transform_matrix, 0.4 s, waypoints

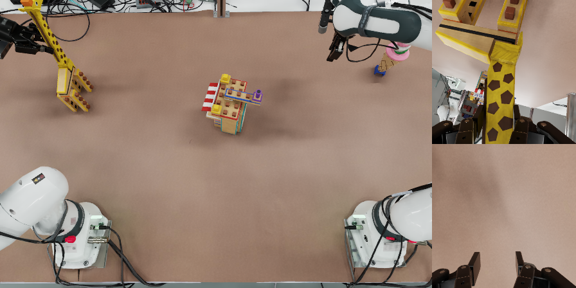R 580 -395 202, 0 1 -100, 96 -29 0, 50. L 583 621 251, -11 -87 -48, 97 1 -24, 40. Camera -89 23 1038, 35 1 -94, 0 -100 -1
right matrix: 0.294 0.956 0.000 0.580 0.956 -0.294 0.006 -0.395 0.006 -0.002 -1.000 0.202; gripper: 0.050
left matrix: -0.211 0.971 -0.108 0.583 0.492 0.010 -0.871 0.621 -0.845 -0.237 -0.480 0.251; gripper: 0.040

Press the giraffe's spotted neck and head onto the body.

right matrix: 0.289 0.957 0.004 0.580 0.957 -0.289 0.006 -0.395 0.007 0.002 -1.000 0.204; gripper: 0.049
left matrix: -0.203 0.973 -0.107 0.581 0.496 0.008 -0.868 0.621 -0.844 -0.229 -0.485 0.253; gripper: 0.000
